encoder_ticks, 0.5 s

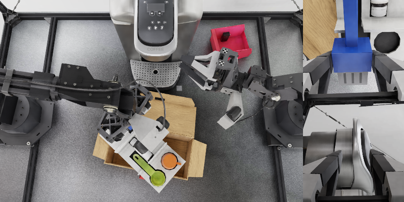R joints -2 -23 56 29 -36 -114, 75 -66 297, 32 95 -1, 2 1 100, 33. L joints -5 5 8 -2 75 36, -41 72 184, -2 -6 -100, -75 66 -2, 44. Camera -165 1 815, 27 2 -96, 1 -100 -2
2023,1786,2682,2383,1640,753,33,1989,2101,2136,2027,2896,2463,44

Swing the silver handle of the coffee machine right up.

2035,1807,2673,2404,1613,724,33,1985,2102,2142,2024,2892,2467,32
